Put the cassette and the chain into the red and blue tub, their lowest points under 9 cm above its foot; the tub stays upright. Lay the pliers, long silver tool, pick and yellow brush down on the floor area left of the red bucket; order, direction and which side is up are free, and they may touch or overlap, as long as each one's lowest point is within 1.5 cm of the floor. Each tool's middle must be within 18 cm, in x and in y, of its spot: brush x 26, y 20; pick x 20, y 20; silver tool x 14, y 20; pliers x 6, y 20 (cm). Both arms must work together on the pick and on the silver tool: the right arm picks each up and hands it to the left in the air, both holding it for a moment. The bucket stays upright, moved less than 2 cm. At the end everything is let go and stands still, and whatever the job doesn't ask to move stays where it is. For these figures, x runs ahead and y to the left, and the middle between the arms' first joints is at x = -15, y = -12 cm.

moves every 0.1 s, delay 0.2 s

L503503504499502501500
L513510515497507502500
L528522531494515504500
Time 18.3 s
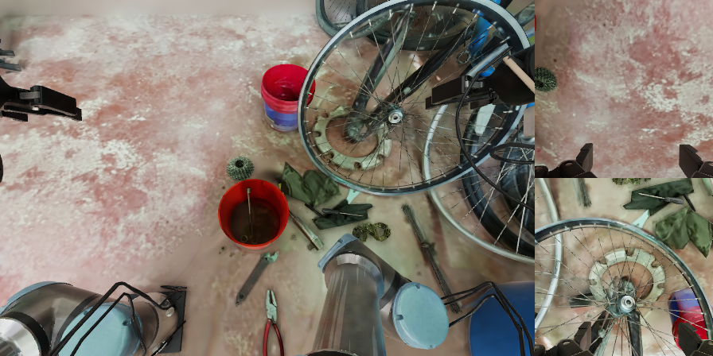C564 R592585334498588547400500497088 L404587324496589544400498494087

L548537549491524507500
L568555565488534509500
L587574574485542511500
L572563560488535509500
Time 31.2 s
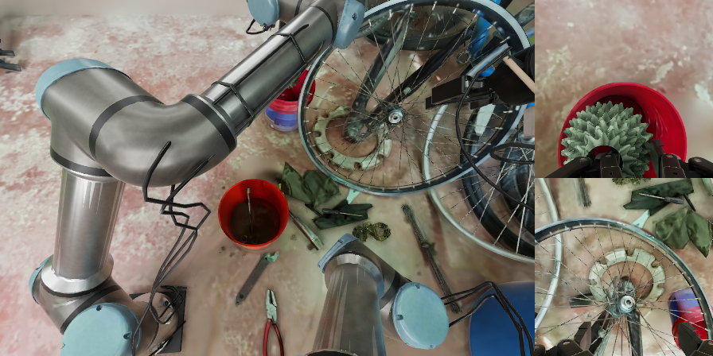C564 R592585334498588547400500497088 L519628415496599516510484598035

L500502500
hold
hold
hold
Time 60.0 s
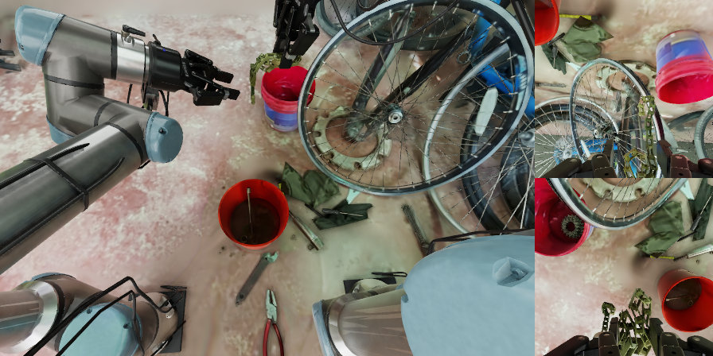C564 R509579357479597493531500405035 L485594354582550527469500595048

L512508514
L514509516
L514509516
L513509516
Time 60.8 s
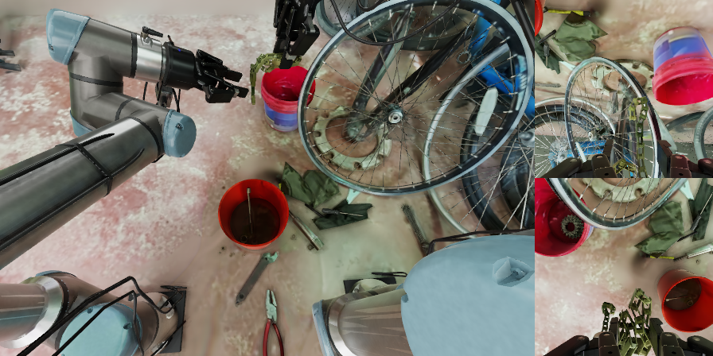C564 R509579357479597492531499405035 L490598360582550527469500595048

L508504508
L508504507
L508504505
L509504505
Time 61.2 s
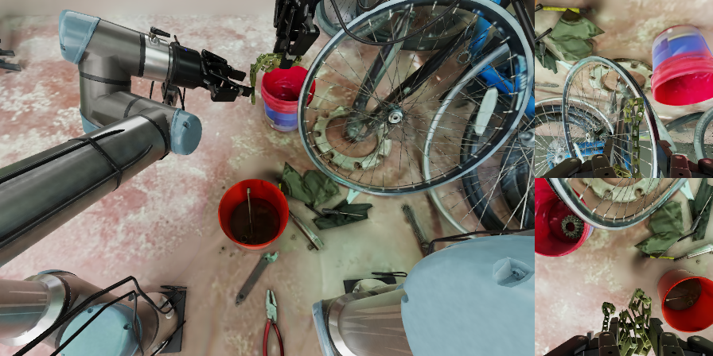C564 R509579357479597493531500405035 L492599362582550527469500595048

L509505504
L508504503
L507504503
L507503503
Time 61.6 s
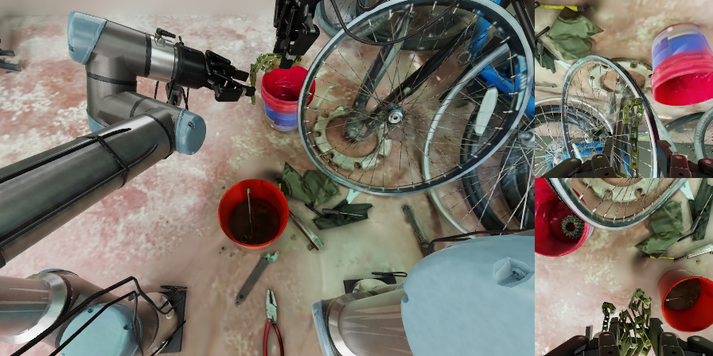C564 R509579357479597493531500405035 L494600363582550527469500595048

L507503503
L506503502
L506503502
L505502502
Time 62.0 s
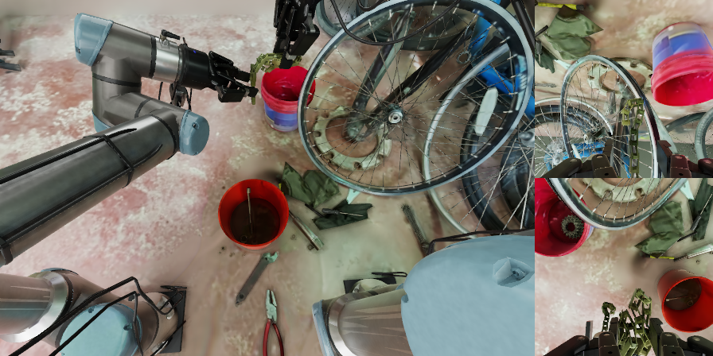C564 R509579357479597493531500405035 L495601363582550527469500595048

L505502502
L504502502
L504502502
L504501502
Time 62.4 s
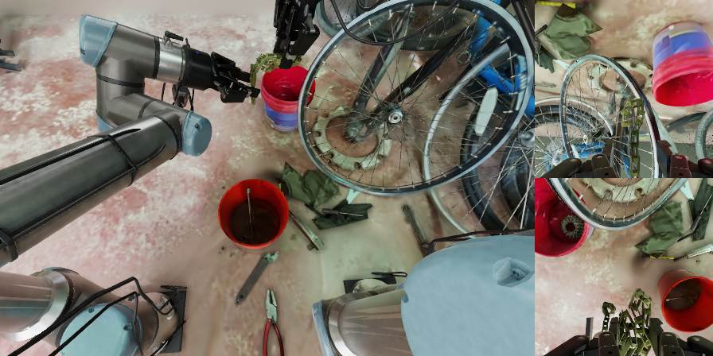C564 R509579357479597493531500405035 L496602364582550527469500595048

L504501501
L504501501
L504502501
L504502502
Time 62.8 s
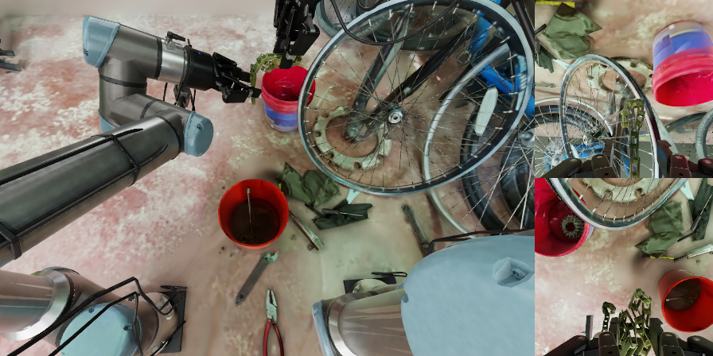C564 R509579357479597493531500405035 L497602364582550527469500595048

L504502502
L504502502
L503501501
L502500501
